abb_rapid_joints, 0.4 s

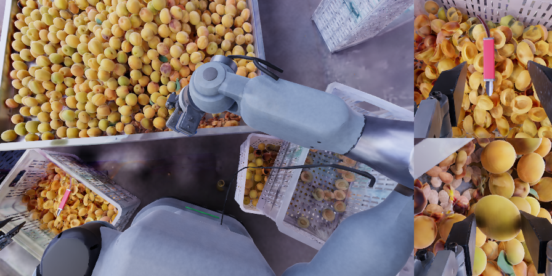R joints -132 -77 107 99 20 3 -53, 375 195 524, 3 45 -89, 10 89 45, 37. L joints 156 -76 -102 -82 -40 -6 72, -152 638 402, 54 0 -84, 1 -100 0, 50. Camera 209 29 1146, 17 5 -98, 29 -96 0
T_ROB_R: MoveAbsJ [-131.6,-77.3,107.1,98.6,19.6,2.5,-52.9], vmax, fine, tool0;
T_ROB_R: g_MoveTo 36.6;
T_ROB_L: MoveAbsJ [156.4,-75.7,-101.8,-81.7,-40.1,-6.0,72.3], vmax, fine, tool0;
T_ROB_L: g_MoveTo 50.2;

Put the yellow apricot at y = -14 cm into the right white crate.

T_ROB_R: MoveAbsJ [-129.7,-71.3,106.8,102.0,20.9,3.0,-55.0], vmax, fine, tool0;
T_ROB_R: g_MoveTo 31.4;
T_ROB_L: g_MoveTo 50.3;
